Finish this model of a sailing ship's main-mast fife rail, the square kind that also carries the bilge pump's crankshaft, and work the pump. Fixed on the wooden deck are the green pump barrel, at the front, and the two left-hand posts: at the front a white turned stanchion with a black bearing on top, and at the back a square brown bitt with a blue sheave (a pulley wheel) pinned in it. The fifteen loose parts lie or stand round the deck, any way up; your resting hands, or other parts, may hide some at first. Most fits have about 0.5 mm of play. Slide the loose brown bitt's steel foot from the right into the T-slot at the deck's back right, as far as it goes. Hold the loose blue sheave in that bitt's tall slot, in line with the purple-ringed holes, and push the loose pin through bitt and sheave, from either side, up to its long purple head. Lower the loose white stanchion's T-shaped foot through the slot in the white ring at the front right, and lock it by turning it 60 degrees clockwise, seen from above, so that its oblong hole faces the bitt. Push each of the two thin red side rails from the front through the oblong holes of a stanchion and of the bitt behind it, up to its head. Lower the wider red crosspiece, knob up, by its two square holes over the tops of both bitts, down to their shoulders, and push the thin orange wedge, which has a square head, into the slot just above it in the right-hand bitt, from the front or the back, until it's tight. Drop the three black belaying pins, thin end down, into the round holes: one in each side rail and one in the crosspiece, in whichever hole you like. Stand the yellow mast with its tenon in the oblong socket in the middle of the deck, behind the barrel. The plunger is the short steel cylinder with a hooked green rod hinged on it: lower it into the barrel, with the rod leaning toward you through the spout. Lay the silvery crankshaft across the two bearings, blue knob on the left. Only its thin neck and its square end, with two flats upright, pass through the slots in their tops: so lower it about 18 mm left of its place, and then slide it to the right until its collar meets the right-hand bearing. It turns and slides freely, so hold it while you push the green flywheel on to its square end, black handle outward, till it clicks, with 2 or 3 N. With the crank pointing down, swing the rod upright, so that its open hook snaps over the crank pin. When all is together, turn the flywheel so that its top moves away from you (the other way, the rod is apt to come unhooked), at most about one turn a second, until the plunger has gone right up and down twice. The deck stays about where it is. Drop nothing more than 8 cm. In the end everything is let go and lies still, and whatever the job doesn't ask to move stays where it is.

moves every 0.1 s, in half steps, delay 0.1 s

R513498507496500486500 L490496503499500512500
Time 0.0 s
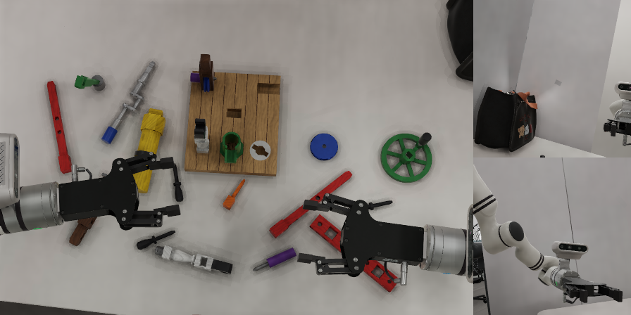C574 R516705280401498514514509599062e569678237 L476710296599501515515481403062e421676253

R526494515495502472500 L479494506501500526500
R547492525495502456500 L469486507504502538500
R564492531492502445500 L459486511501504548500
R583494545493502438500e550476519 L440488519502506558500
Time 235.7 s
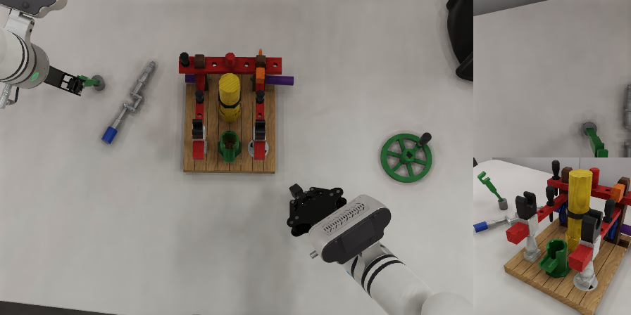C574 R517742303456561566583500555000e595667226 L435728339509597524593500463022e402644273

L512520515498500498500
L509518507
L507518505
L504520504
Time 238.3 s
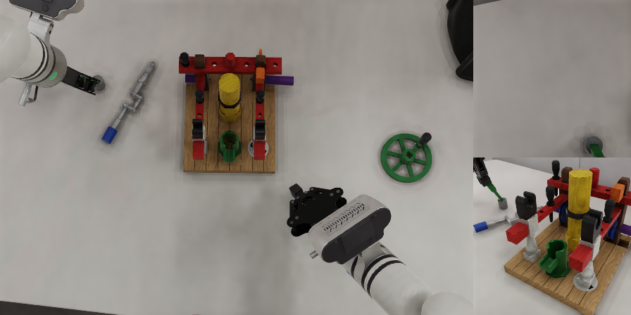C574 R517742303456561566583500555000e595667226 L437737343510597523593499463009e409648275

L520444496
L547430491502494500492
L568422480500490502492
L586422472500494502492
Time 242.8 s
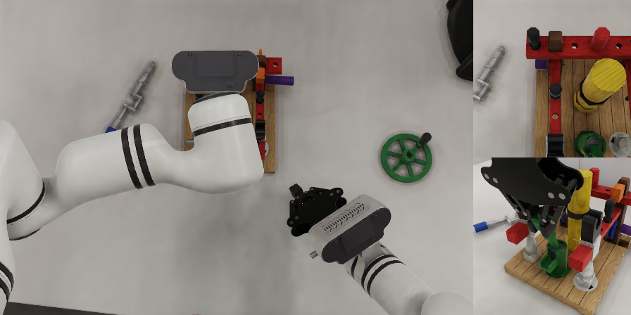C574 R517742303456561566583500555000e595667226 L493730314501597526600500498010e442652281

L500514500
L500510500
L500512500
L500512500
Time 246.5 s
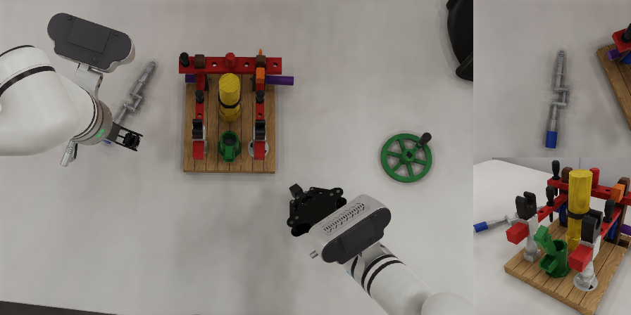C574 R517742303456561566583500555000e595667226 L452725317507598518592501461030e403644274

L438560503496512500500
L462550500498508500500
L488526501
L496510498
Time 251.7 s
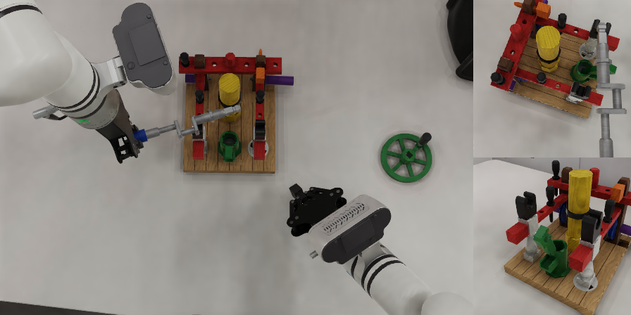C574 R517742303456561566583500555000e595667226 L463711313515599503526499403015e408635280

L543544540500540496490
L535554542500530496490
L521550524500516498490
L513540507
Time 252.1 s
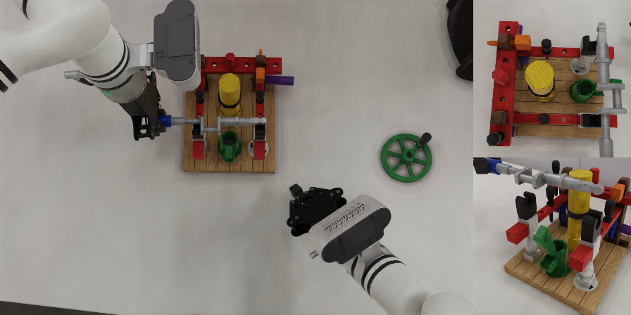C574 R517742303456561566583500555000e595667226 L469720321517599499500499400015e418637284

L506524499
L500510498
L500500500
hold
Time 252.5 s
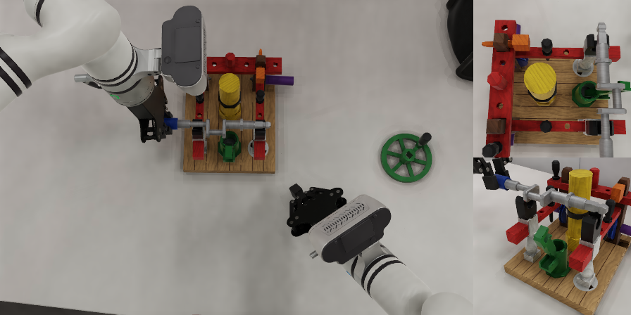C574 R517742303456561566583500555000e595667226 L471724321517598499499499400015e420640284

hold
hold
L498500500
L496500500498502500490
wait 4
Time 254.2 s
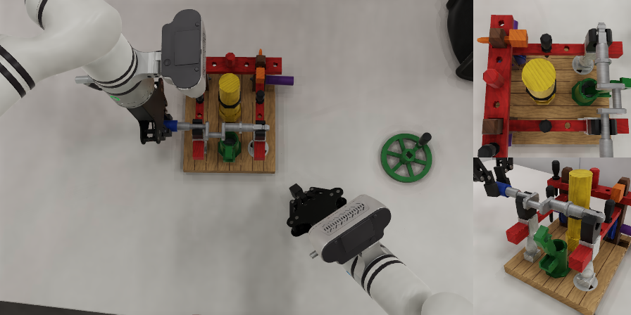C574 R517742303456561566583500555000e595667226 L470727321518598498498498400015e421641283

L498514500
L498510500
L498504500
hold
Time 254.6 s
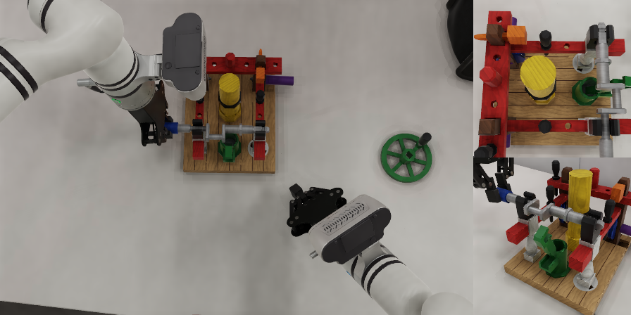C574 R517742303456561566583500555000e595667226 L470729321518598498498498400015e422642283

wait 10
L504500500
L508500501
L510498501
L510498499
L512500499
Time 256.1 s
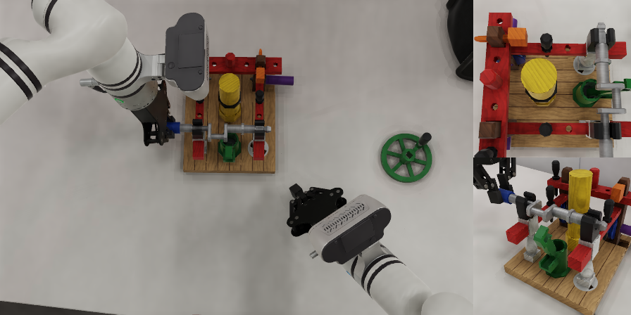C574 R517742303456561566583500555000e595667226 L471729322517598498498498400016e422642283

L514500500
L512498501
L518498500
L522498500
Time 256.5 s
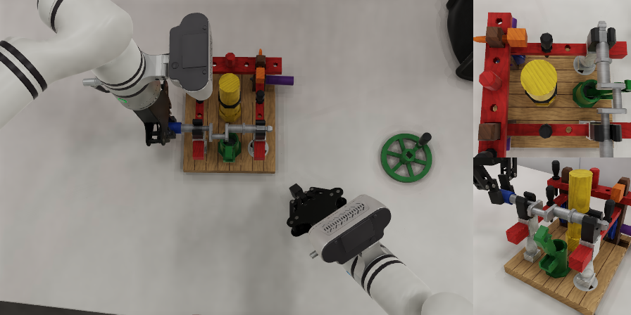C574 R517742303456561566583500555000e595667226 L471729322516599497498498400016e424642284

L526498499
L530498501
L528498501
L526496499
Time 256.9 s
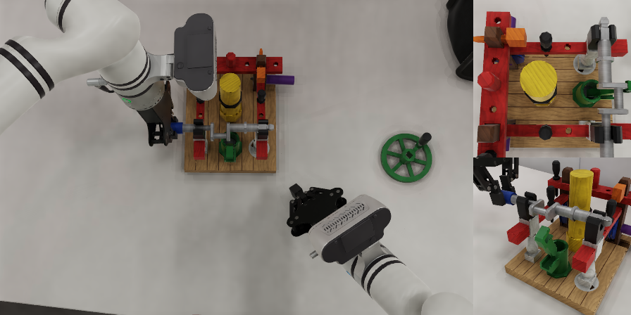C574 R517742303456561566583500555000e595667226 L472729321515599497498498400016e425642284

L522496500
L522496500
L522496500
L522496500
L520496500
L520496500
L522496500
L522496500
L520496500
L520496500
L522496500
L514498500502502498490
L506498501
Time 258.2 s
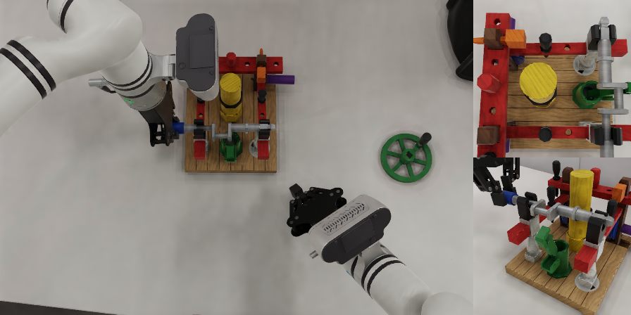C574 R517742303456561566583500555000e595667226 L473729321515599497498498400016e425642284

L502500500500500498490
L500500500
L494498501501500506490
L490498501501500510490
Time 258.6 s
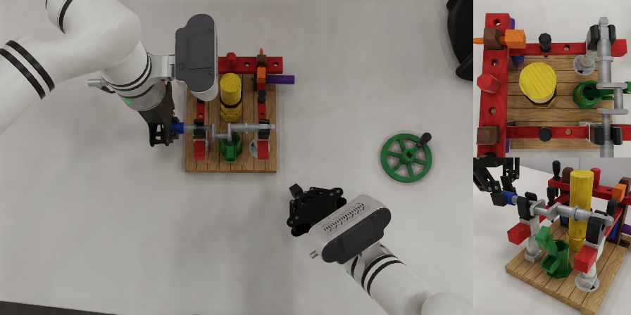C574 R517742303456561566583500555000e595667226 L472729321515599498498498400015e425642284

L488496501501502512490
L494496501501500506490
hold
hold
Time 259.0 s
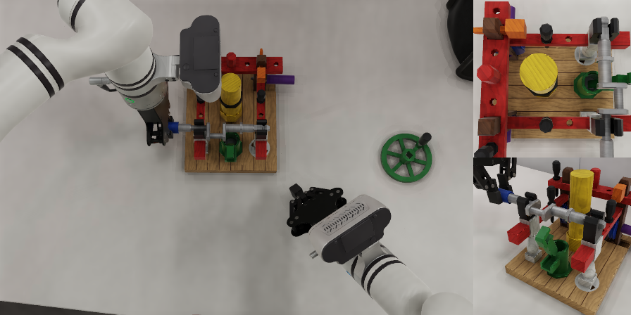C574 R517742303456561566583500555000e595667226 L470729322509600498498498400016e427640285

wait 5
L500498500500500502490
hold
hold
L504502498
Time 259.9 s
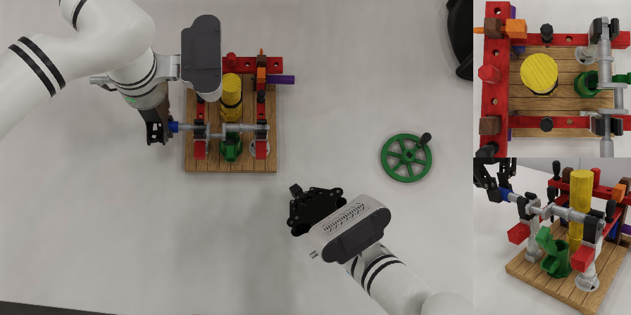C574 R517742303456561566583500555000e595667226 L470729322508600498499498400016e427640285

L508502499
L510500499
L510500501
L512500501
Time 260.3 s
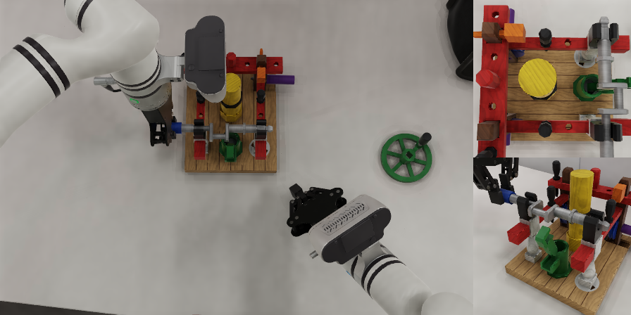C574 R517742303456561566583500555000e595667226 L472729321508600498499498400016e428640285

L512500501
L510500501
L512500501
L514500500
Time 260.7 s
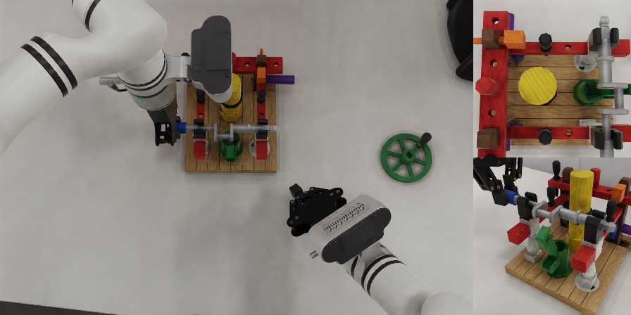C574 R517742303456561566583500555000e595667226 L473729321508600498498498400016e430640285

L510500501
L508500501
L510500501
L508500501
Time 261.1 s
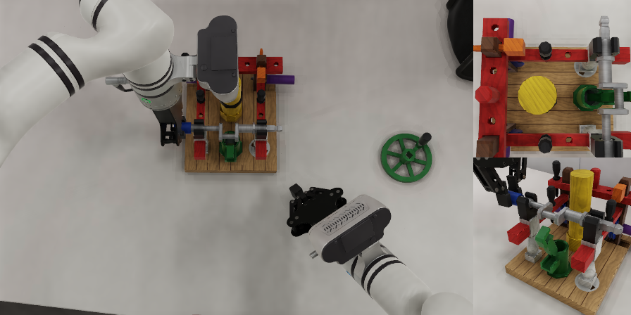C574 R517742303456561566583500555000e595667226 L475729321508600498498498400016e431640286

hold
hold
hold
R528500501498506500500
R554498500496512498500
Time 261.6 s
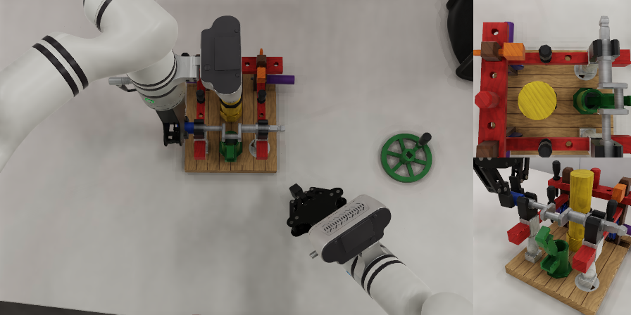C574 R517742303457561566584500555000e595666226 L476729321508600498498498400016e432640286

R574500500494518497516
R579500501494518497516
R577500502494518497513
R577500502494518497500
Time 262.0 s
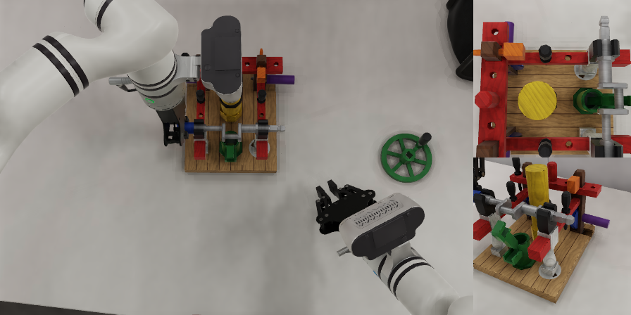C574 R530742303465565568589501545015e600663223 L476729321508600498498498400016e432640286

R576498500496518496500
R563500501496514496500
R552500500496514496500
R549498503498512498500e508492483
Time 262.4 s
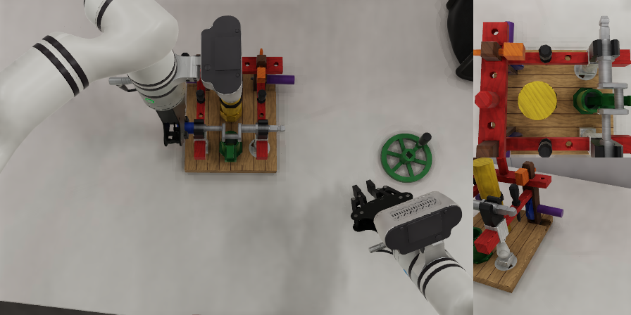C574 R543742303474568569594501535016e604659220 L476729321508600498498498400016e432640286

R544498501498510498500e508492481
R538502496496510498500
R522500498498506498500
R518500500500504498500
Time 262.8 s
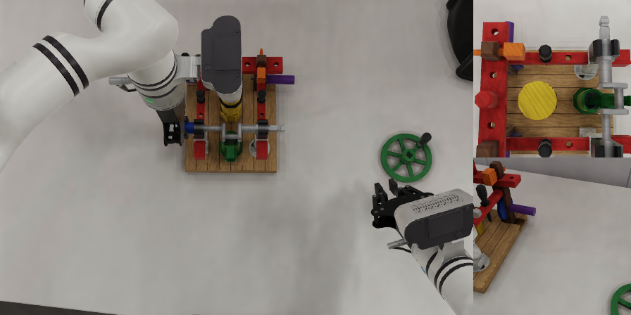C574 R551741303479569569596501528016e605657218 L476729321508600498498498400016e432640286

R518500500500504500500
R520500500500506500500
R518500500
R516500500
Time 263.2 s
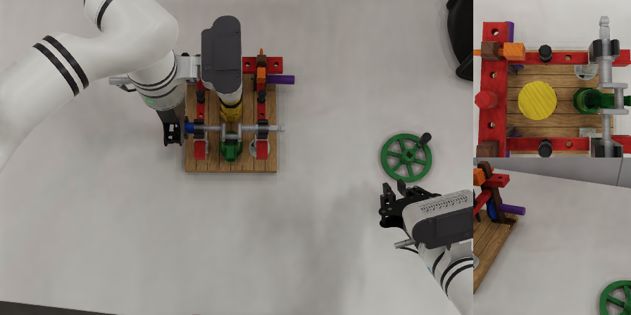C574 R554741303481569570597501526016e605657217 L476729321508600498498498400016e432640286

R514500500498504498500
R516500498
R512498501
R510500501500502500500
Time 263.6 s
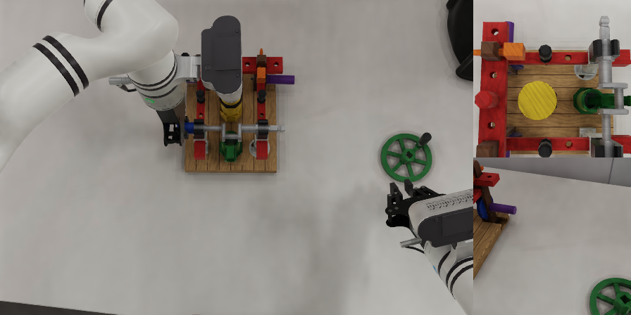C574 R556741303483570569597500524016e606656217 L476729321508600498498498400016e432640286

R506500501
hold
hold
hold
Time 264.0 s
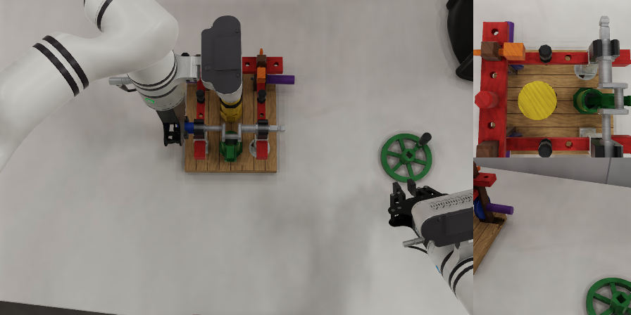C574 R557741303483570570597500523016e606656217 L476729321508600498498498400016e432640286

R496512523
R491522545
R482524552
R479522543
R484520534
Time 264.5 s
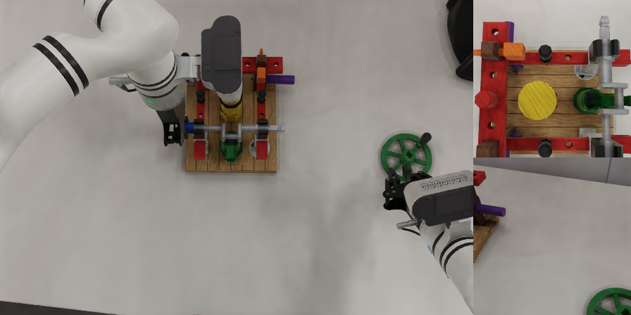C574 R556746311484570569597500522016e603659223 L476729321508600498498498400016e432640286

R488510521
R491510513
R493514511
R493514511
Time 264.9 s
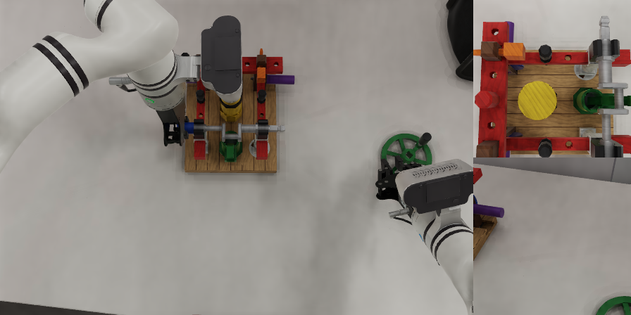C574 R555749315484570569597500522016e600661226 L476729321508600498498498400016e432640286

R493512511
R495510509
R495504507
R495504507
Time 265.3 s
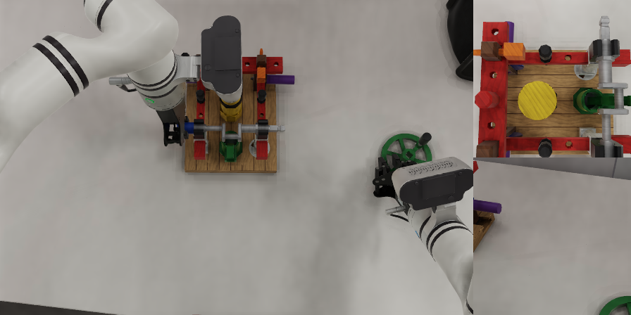C574 R554752316484570569597500523016e598663227 L476729321508600498498498400016e432640286

R497506506
R497508506
R495506507
R496502504
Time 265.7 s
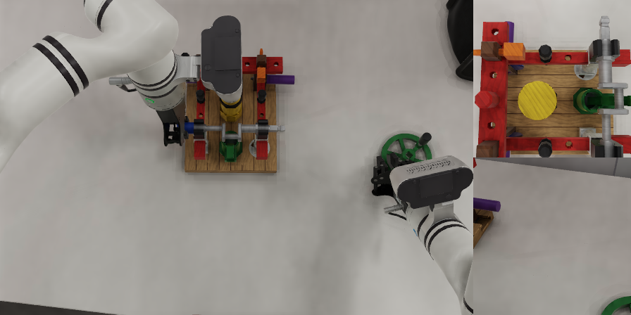C574 R554753317484570569597500523016e597664228 L476729321508600498498498400016e432640286

R496500502
R498498502500500500484
R498498502500500500484
R498498502500500500493
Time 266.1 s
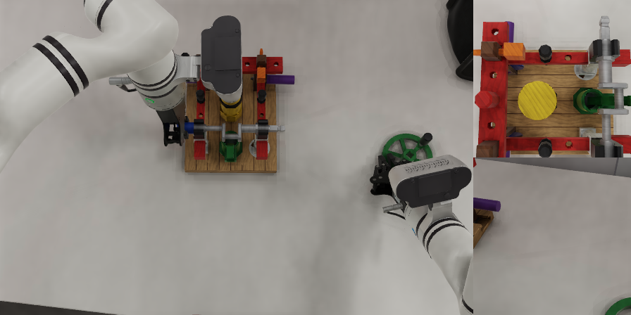C574 R554753317484570569597500522008e597664228 L476729321508600498498498400016e432640286

R500500500500500500493
R500500500500500500493
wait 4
R500490500
R500480500
R498468504500504504493
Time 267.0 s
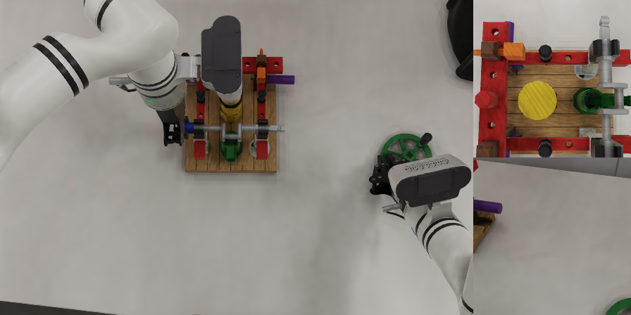C574 R553752317484570569597501522008e598663228 L476729321508600498498498400016e432640286

R496460504499506510493
R483462508499512526493
R477468513498518538493
R465472508493520549493
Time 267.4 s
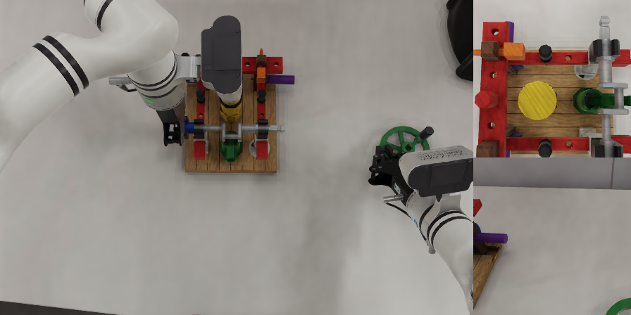C574 R550745319479568570598515516008e600660228 L476729321508600498498498400016e432640286

R461470510492522553493
R463468514490522555493
R461468510488520556493
R459464513486518556493
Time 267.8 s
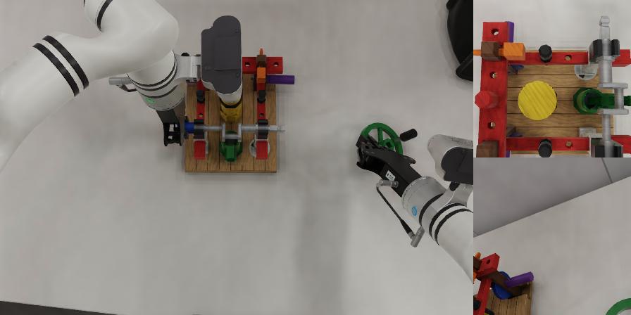C574 R542738321464561570585552498008e601660227 L476729321508600498498498400016e432640286

R459464515484518556493
R459464515482516554493
R459464515480514553493
R460462517480514553493
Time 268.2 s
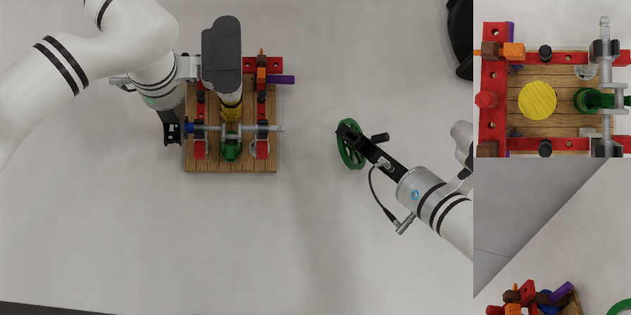C574 R533732323449553568556580479008e601658230 L476729321508600498498498400016e432640286

R460462517480514553493
R459462515476510553493
R460462517475508551493
R466462518482506540493
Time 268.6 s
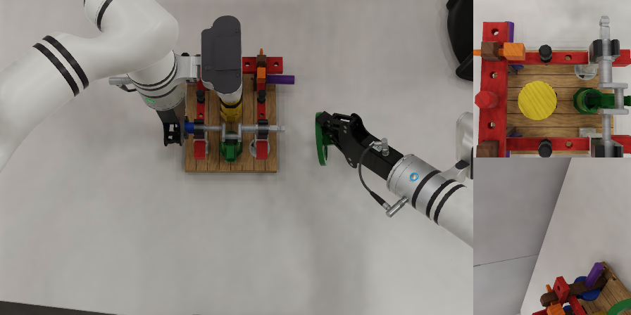C574 R525725325437543565519589459008e600655238 L476729321508600498498498400016e432640286

R467472512483504532493
R464484506490502519493
R460490506499500508493
R472496501
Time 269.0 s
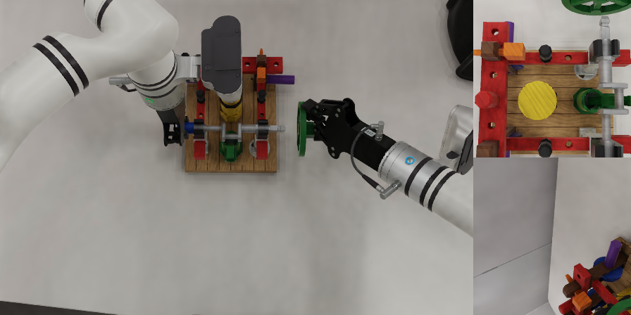C574 R519721327431537563500587450008e598654243 L476729321508600498498498400016e432640286

R488498499
hold
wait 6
R498500500
R494500501
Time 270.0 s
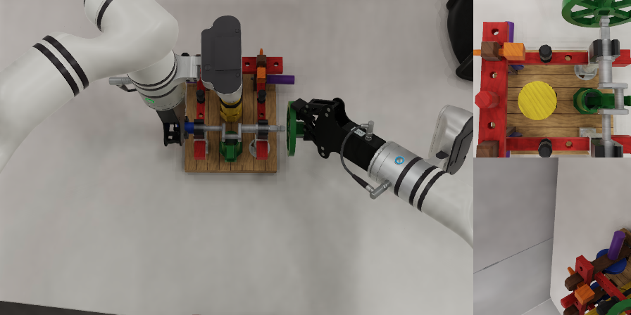C574 R516720327431536563500587450008e597655243 L476729321508600498498498400016e432640286

R490498499
R488498499
R488500499
R488500497
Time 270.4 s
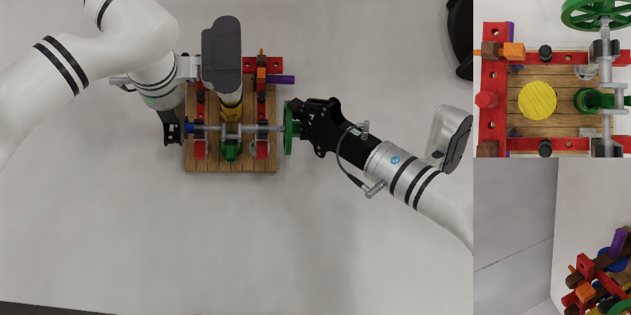C574 R515720328431536563500587450008e597656243 L476729321508600498498498400016e432640286

R492498499
R494498499
R494498499
R494498499
R494498499
R496498498
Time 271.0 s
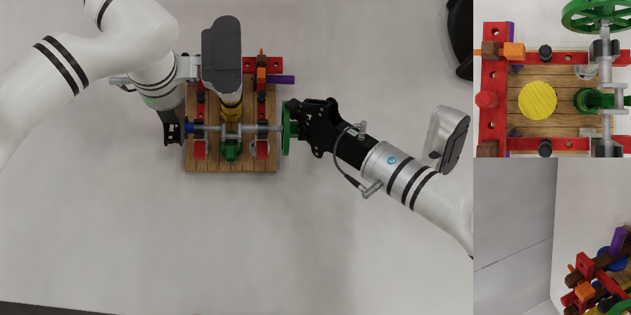C574 R514720327431536563500587450008e596656243 L476729321508600498499498400016e432640286

hold
hold
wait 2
R500498500502500500493
R494498501
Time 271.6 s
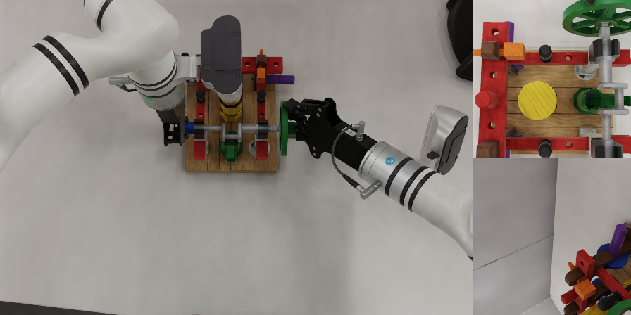C574 R513720327431536563500587450008e596656243 L476729321508600498498498400016e432640286

R490498499
R486500500
R486500500
R490500499
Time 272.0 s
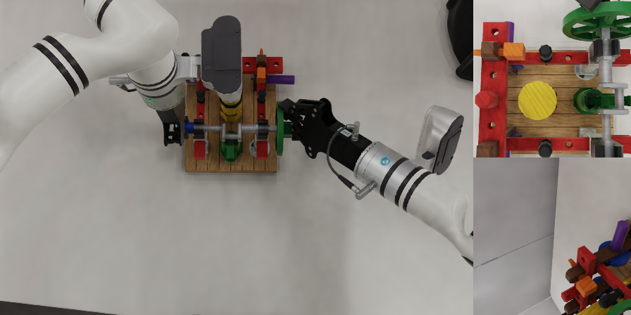C574 R512720327431535563500587451008e596657243 L476729321508600498498498400016e432640286

R490500499
R488500499
R490498499
R490500499
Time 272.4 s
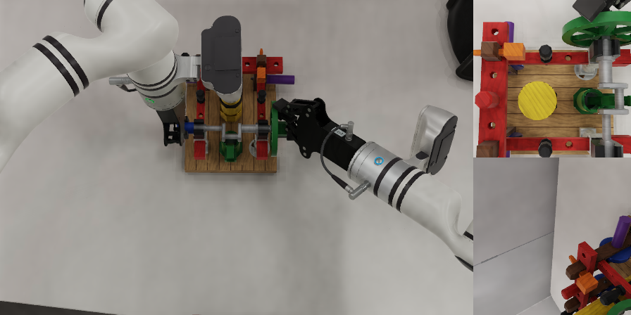C574 R510720327431535563500587451008e595658243 L476729321508600498498498400016e432640286

R490500501
R492500499
R492498499
R494498499
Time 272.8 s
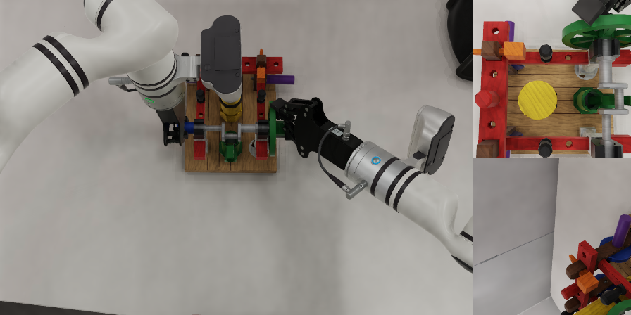C574 R509720328431536563500587451008e594659243 L476729321508600498499498400016e432640286

R494498499
R494498499
R494498497
R494498499
R494498499
R494498499
R494498499
R494498499
R494498499
R494498499
R498500498
R500500500
R500500500500500500514
R500500500500500498509
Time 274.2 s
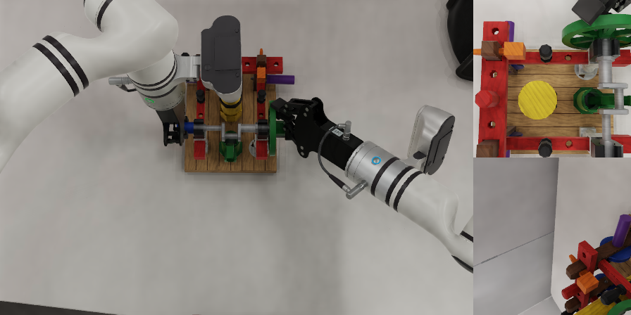C574 R509720328431535563499587451009e594659243 L476729321508600498499498400016e432640286

R500500500500500498506
R506502501
R506502503
R506502503
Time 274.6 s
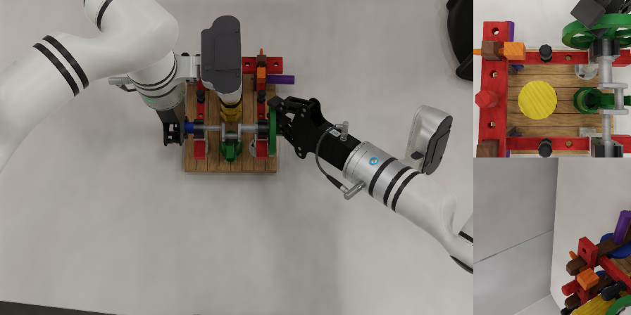C574 R508720327431536563500587450016e594659243 L476729321508600498499498400016e432640286

R504502504
hold
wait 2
R511496491
R520490482
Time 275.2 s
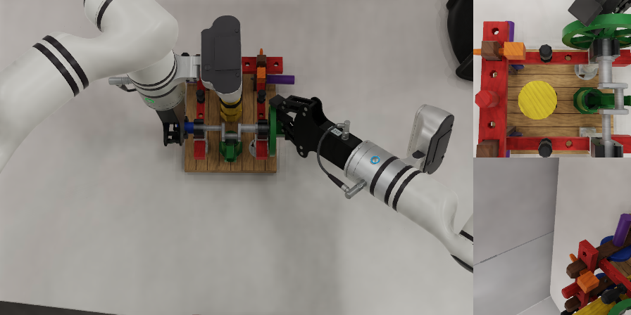C574 R509720327431536563500587451016e595658242 L476729321508600498499498400016e432640286

R530486477496504498500
R532486476493504495500
R522490483489508491500
R515494494485512488500
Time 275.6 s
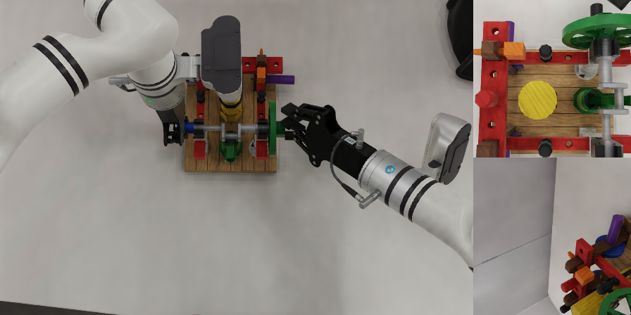C574 R514716323433539563501585448016e600656238 L476729321508600498499498400016e432640286

R505500491481512488511
R505508491480512486511
R505520489476518483507
R504526485472520479500
